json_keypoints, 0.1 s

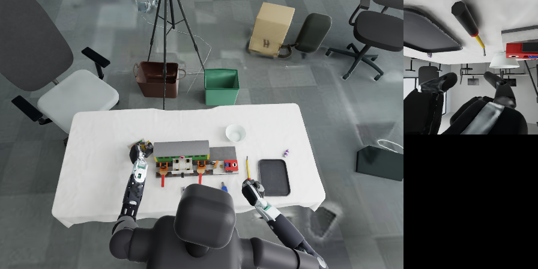R 314 -251 100, 86 -20 -47, 22 97 0, 40, tips 17 11 127, 21 79 147, 6 39 86, -11 34 83, -29 33 81. L 488 303 76, 74 -17 -65, 25 97 3, 17, tips -35 14 128, -32 65 144, -11 34 85, 6 36 82, 22 39 80. Camera -10 -12 1197, 46 2 -89, 7 -100 2
{"right": {"points": [211.3, -227.3, 157.1, 307.7, -280.1, 100.4, 321.1, -221.8, 100.4], "thumb": [17.0, 10.9, 127.2], "index": [21.1, 79.4, 147.5], "middle": [5.8, 38.5, 86.4], "ring": [-11.3, 34.4, 82.8], "little": [-28.5, 32.6, 80.7]}, "left": {"points": [398.6, 323.5, 153.7, 492.3, 320.6, 76.5, 483.1, 285.0, 75.4], "thumb": [-34.7, 13.9, 128.4], "index": [-32.1, 64.6, 143.7], "middle": [-11.5, 34.3, 84.6], "ring": [6.1, 36.2, 82.5], "little": [22.0, 38.5, 79.6]}}

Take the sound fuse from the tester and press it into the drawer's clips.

{"right": {"points": [211.5, -227.2, 156.9, 307.3, -282.3, 100.2, 321.8, -219.4, 100.2], "thumb": [17.0, 11.3, 127.2], "index": [21.1, 79.0, 147.4]}, "left": {"points": [394.6, 323.8, 175.4, 486.2, 312.9, 98.0, 481.2, 293.5, 97.4], "index": [-32.2, 65.0, 143.8], "ring": [6.1, 36.2, 82.3]}}
